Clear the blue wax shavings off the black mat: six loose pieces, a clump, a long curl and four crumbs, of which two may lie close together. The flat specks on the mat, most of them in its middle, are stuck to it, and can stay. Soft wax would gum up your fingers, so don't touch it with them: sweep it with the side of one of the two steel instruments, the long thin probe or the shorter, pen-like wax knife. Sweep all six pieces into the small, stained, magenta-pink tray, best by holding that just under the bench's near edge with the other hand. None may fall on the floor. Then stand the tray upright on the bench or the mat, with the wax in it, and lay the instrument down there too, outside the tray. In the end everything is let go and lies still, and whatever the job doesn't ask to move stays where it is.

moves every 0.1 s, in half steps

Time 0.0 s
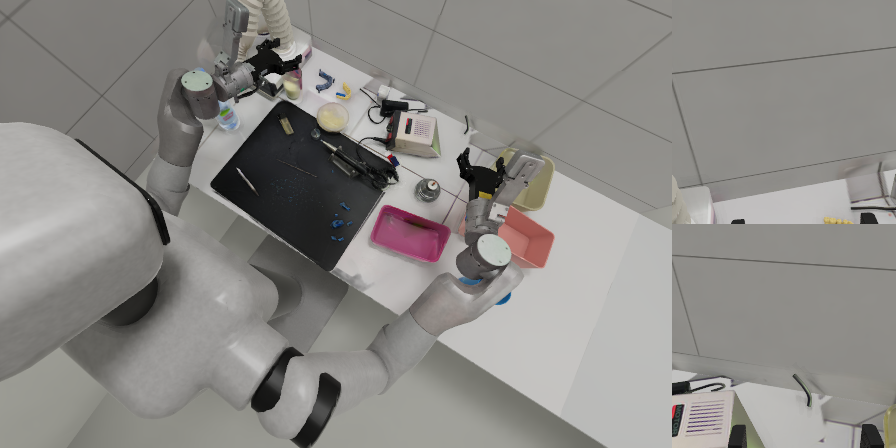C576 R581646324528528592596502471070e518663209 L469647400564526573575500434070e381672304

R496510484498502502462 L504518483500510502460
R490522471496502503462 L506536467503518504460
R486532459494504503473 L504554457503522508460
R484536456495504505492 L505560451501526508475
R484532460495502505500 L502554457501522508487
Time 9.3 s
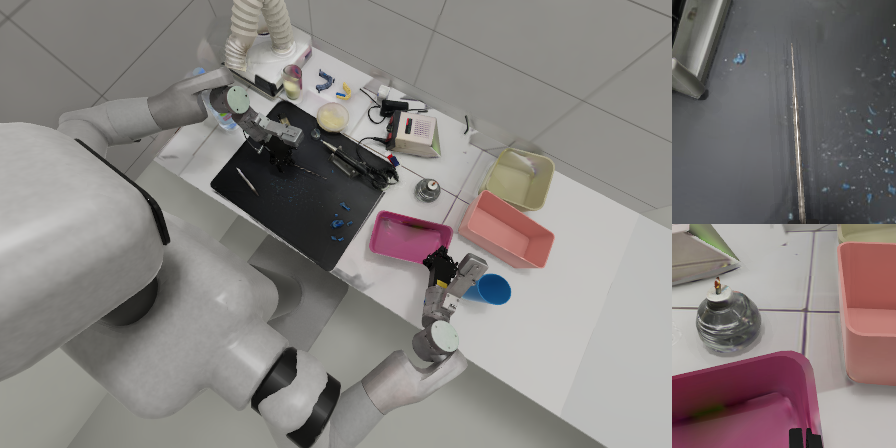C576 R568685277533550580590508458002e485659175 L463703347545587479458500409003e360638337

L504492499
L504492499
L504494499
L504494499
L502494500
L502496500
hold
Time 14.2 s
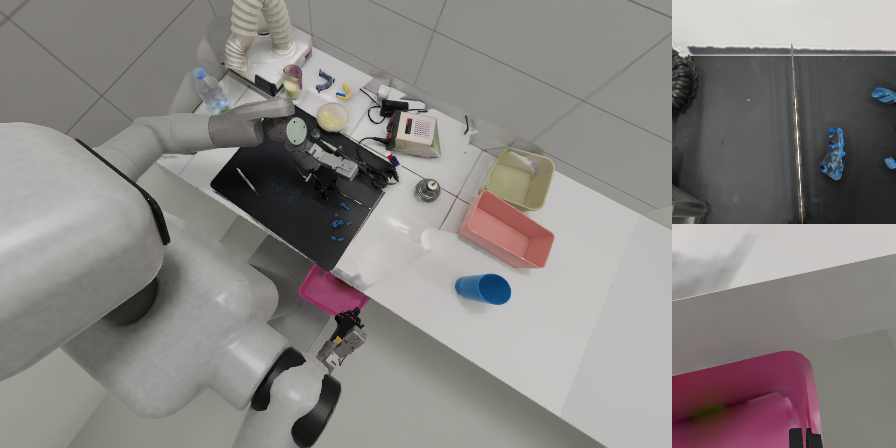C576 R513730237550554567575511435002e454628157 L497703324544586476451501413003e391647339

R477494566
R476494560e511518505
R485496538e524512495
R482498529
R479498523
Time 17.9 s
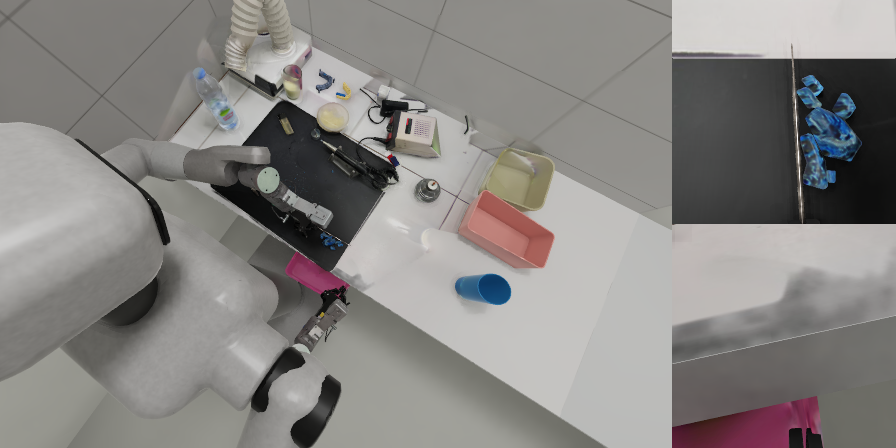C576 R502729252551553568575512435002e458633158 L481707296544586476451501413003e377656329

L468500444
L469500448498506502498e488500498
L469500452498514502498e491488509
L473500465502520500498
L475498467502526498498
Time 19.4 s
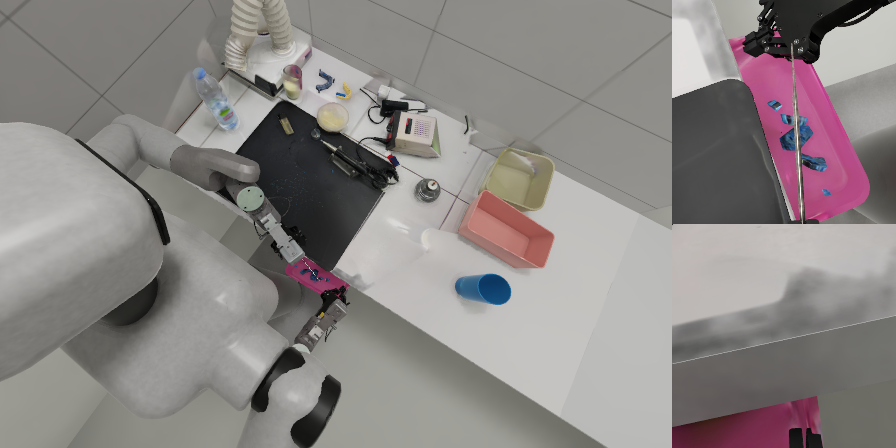C576 R502729252551553568575512435002e458633158 L468702277532587462423500436003e378647338

hold
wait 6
R516502486 L505502520500490498498
R535502473 L509502539500480500498
R546504451 L512506559500470502498
R544506440 L517508568500466500498
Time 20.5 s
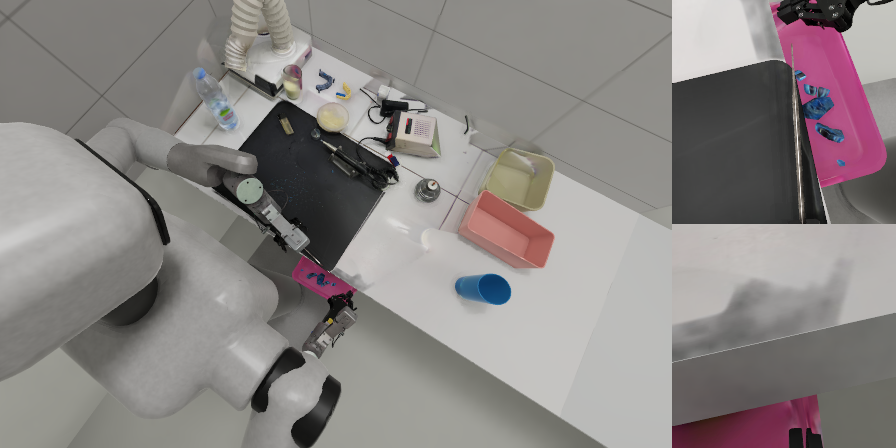C576 R509729247551552568575513435002e461631156 L471701285538586467433501426003e375648336

R530508452 L509508551500474500498
R519506447 L505514540500480502498
R516504435 L507520539500480502498
R514508440 L505520534500484502498
R512506440 L498522516498494500498e492496501
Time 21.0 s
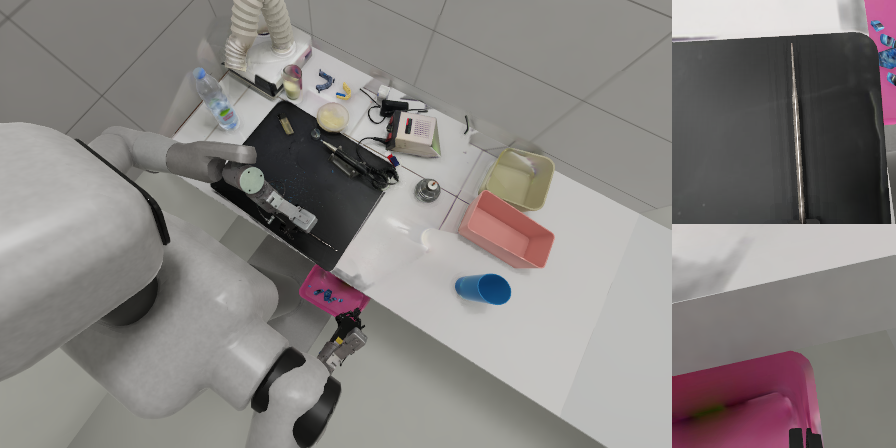C576 R514729235551552568575513435002e465627153 L473704294543586473446501416003e371650333

R513504432 L497526508e495492505
R512506440 L497524510
R510480456503498496499 L499512506
R514448466513500490499 L499506504
R510458466509500493499 L500504502
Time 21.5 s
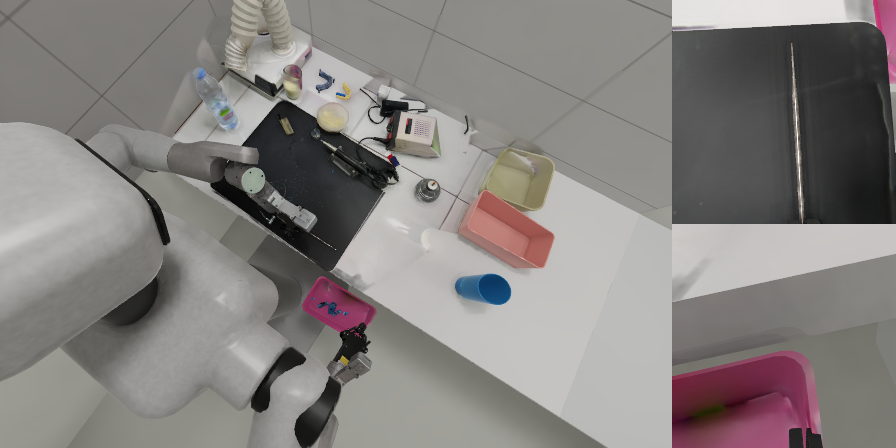C576 R517723224553546571576513436002e468621150 L473707295543586473446500416003e370649334

R507456477511500492499 L498504502
R510440485515500490499 L498504502
R508442485515500490499 L498504502e503490510
R508440487515500490499 Le503490510
R511434488517500488499 L499500506
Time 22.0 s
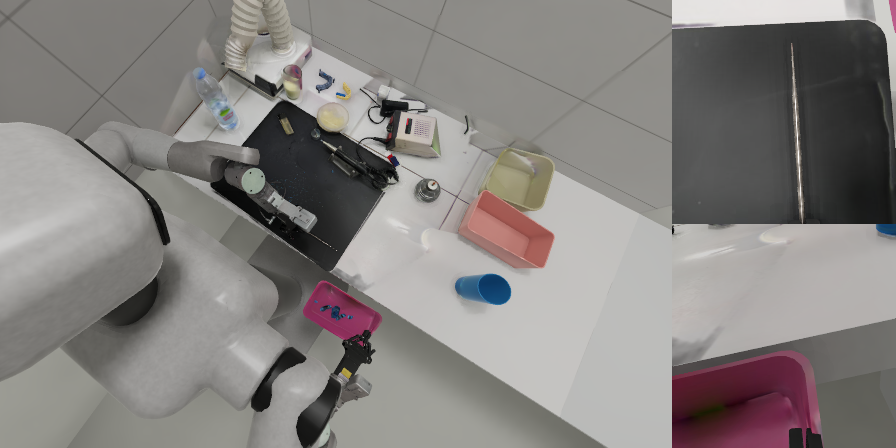C576 R519708222556530577577515438002e468616148 L473707295543586473446500416003e370648335

R509444489513500490499e480480501 L500500502
R512448496511500492499e474482503
R520440501513502492499
R533448522507502495499
R540464541e482496504
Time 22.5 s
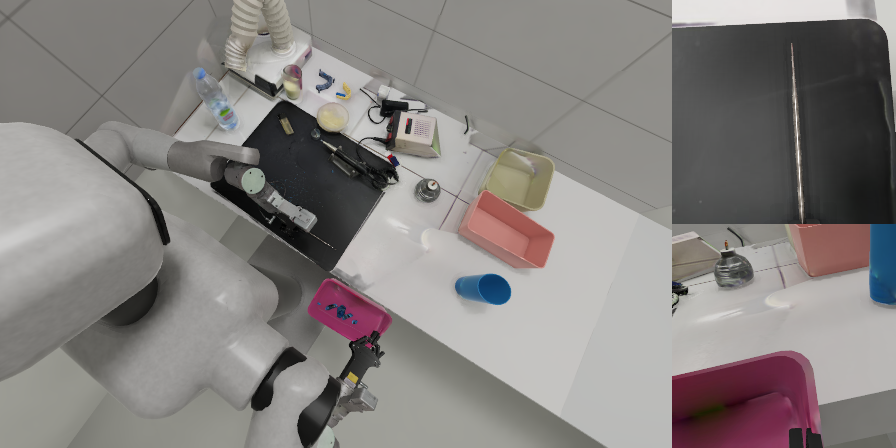C576 R524696224558520579578517439002e466612148 L473707295543586473446500416003e370648335

R529476532e475504507 Le506488511
R530478530 Le506486513
R538480541496500501499
R546472556496498501499
R546476558496496503499
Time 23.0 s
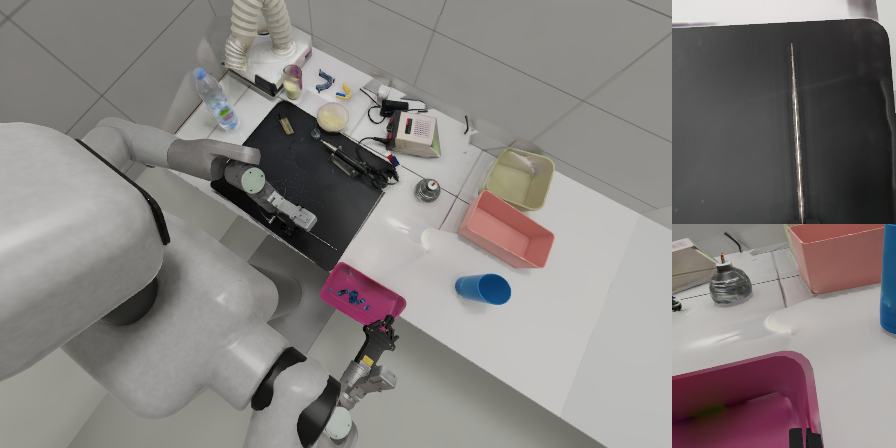C576 R533691235557524579578516439002e465613148 L473707295543586473446501416003e371646336

R546480560494496503499e503524504
R548480560494496503499e501530506
R536482540
R534492540494500503499 Le506488511
R539502549489498506499 Le508486511
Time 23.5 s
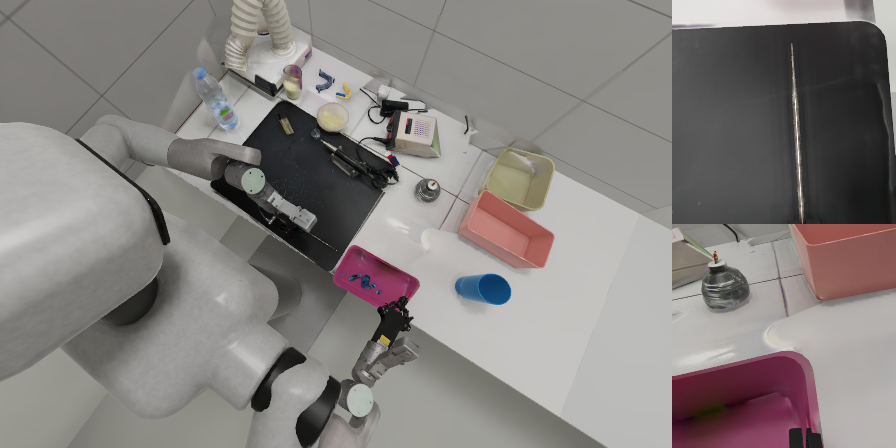C576 R543690247554532578578515439002e468618149 L473707295543586473446500416003e371645337

R547494564489496506499e535544505
R532494544494496503499e519536508
R532492540494498503499
R529506536489498506499
R530500540490498503499
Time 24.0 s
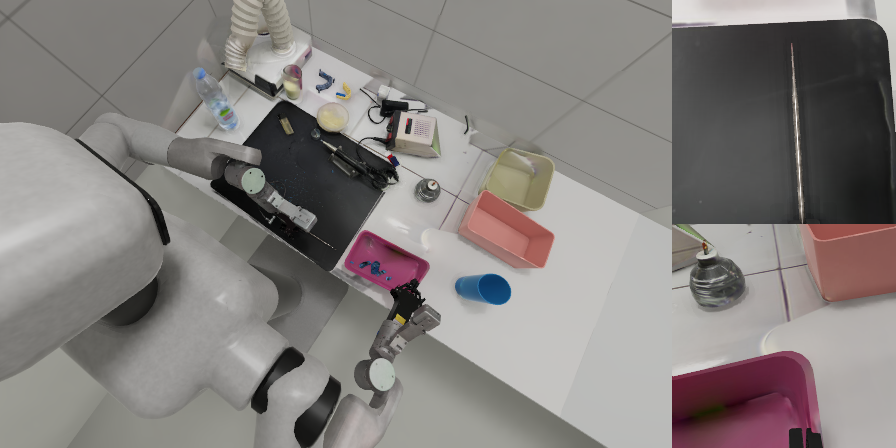C576 R550691257551542575579514440002e476626150 L473707295543586473446500416003e371644338

R525500533494498503499 Le508488511
R520500528496498503499 Le508486511
R512500517
R507506509494500503499
R504514503491500505499
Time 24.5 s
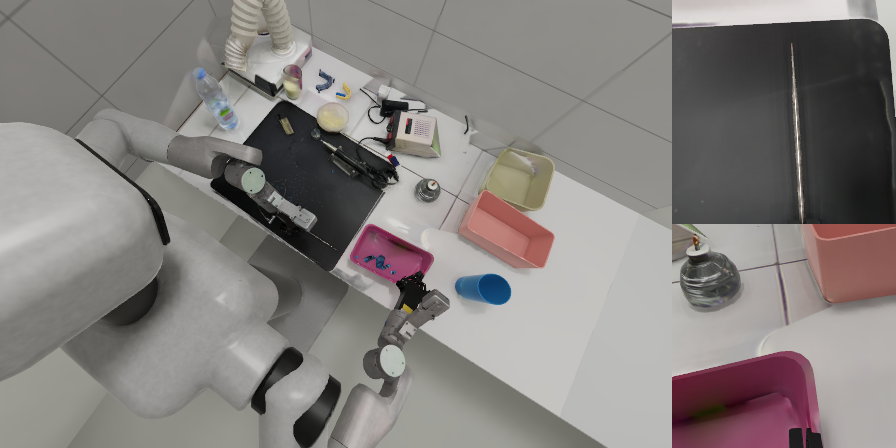C576 R554693261549547573579513439002e482630152 L473707295543586473446501416003e372643339

R503512508492498503499
R505510507494500503499
R505514505493500505499 Le508486511
R505514505493500505499 Le508486511
R503508504
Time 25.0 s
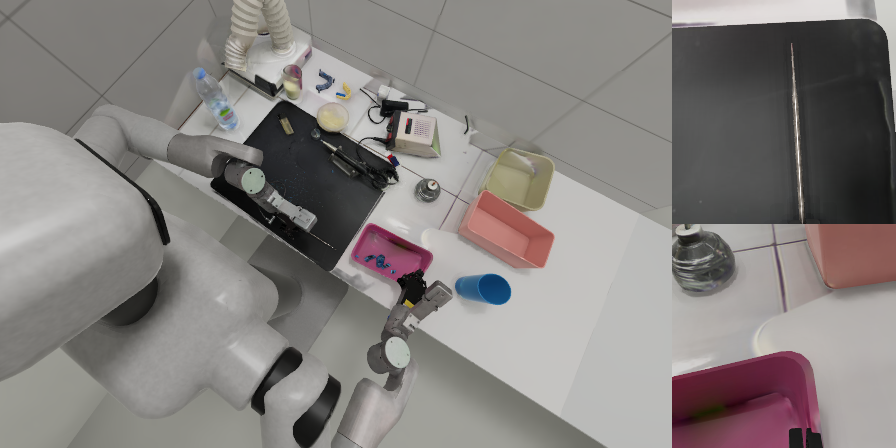C576 R555696263547553571578511439002e486632152 L473707295543586473446501416003e372641340

hold
hold
hold
hold
hold
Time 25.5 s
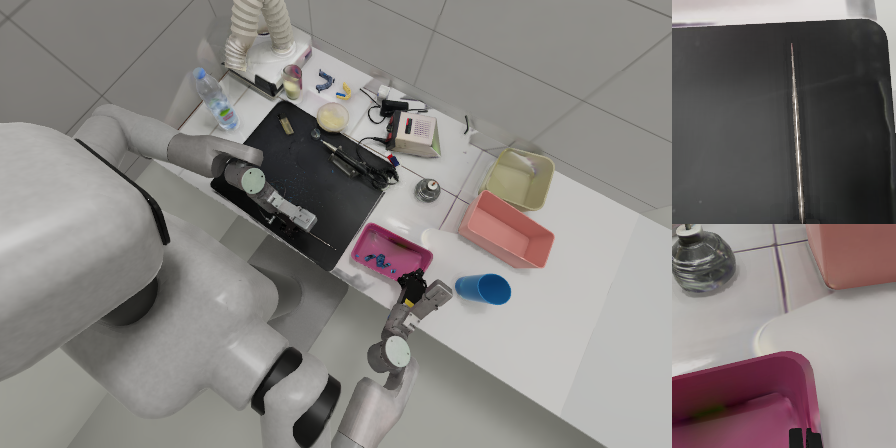C576 R555696263547553571579511439002e486632153 L473707295543586473446500416003e373641340

hold
hold
R500502498500500500529 L500500500500498500518
R500502498500500500529 L500500500500498500518
R500500500500500500522 L500500498500500502515
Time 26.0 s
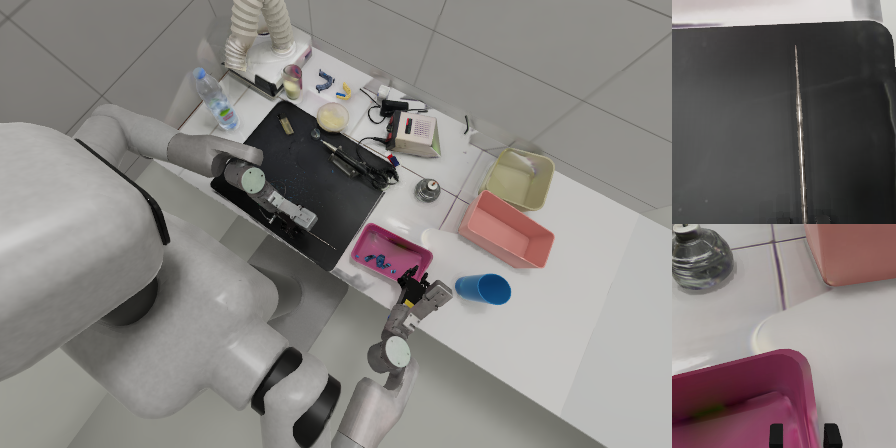C576 R555696263547553570578511439027e486632153 L473707296543586474447501415017e373641341

R500498502500500500505 L497502496
R500498502 L497502496
R500496502
R500496502
R497476496509500495500 L492478503498500498500
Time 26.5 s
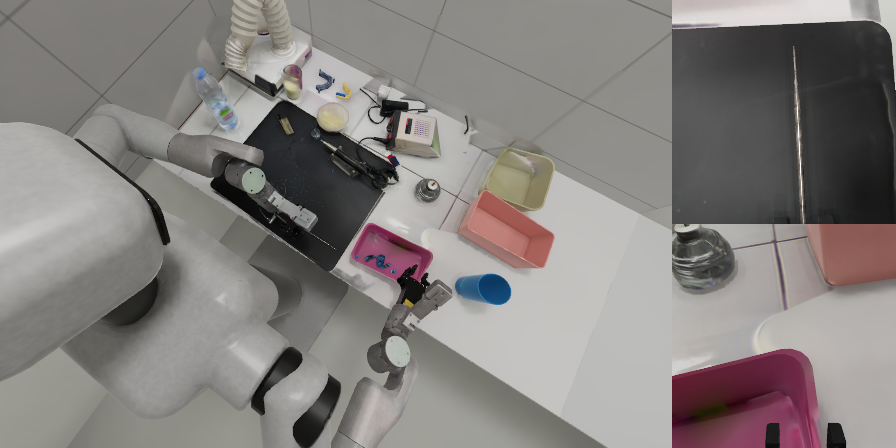C576 R554695263547552571579512439029e485632152 L472707295542586473446500416019e372640341

R497454492517500490500 L485454508
R492438483522500487500 L485424520499500492500
R489428479526500486500 L485408522498500488500
R494458483515502492500 L492438517499500492500
R498492488 L501474510
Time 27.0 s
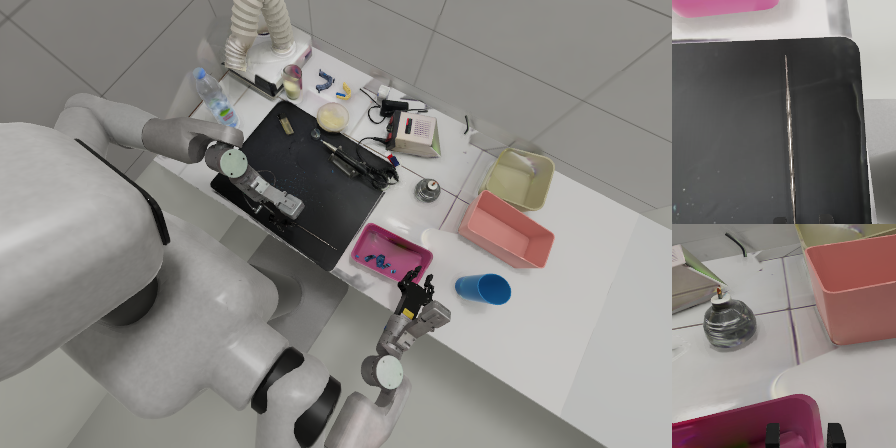C576 R553682261551535579580515442029e477627150 L468693297545584471446499416020e365634342

L504492503
L504494503
L504494503
L502496502
hold
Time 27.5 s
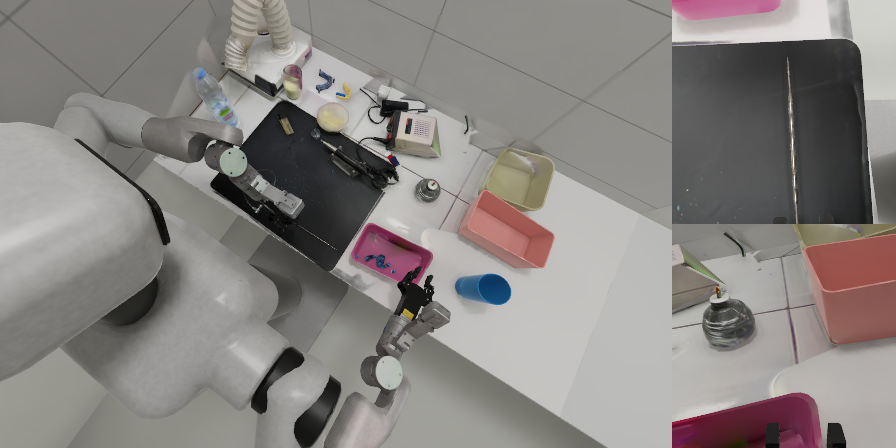C576 R553682261551535579580514442029e477627150 L468692298546584471446500416020e365634342

hold
hold
hold
hold
hold
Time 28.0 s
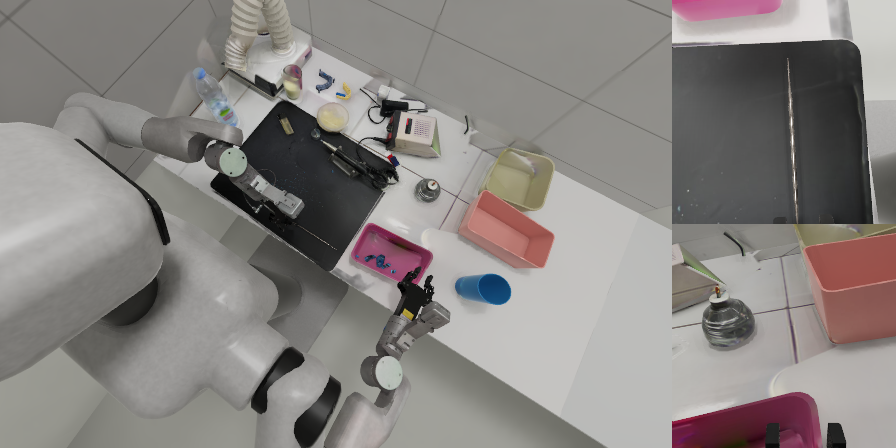C576 R553682260551535578580514441029e477627150 L468692298546584471446500416020e365634342

hold
hold
hold
hold
hold
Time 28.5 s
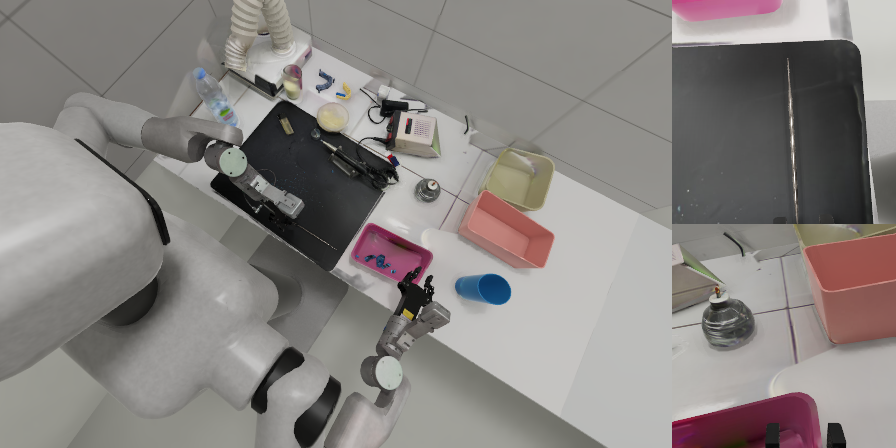C576 R553682260551535578580514441029e477627150 L468692298546584471446500416020e365634342

done
